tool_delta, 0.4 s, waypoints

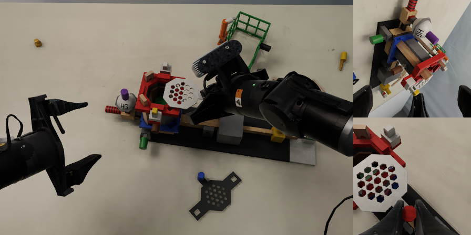R 68 530 317, -37 76 53, 82 0 57, 13. L -154 515 226, 56 57 61, -20 -61 76, 90. Camera 705, 1 90 44, 100 -1 0

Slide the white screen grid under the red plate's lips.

R498498505500500498487 L500500500500500500501
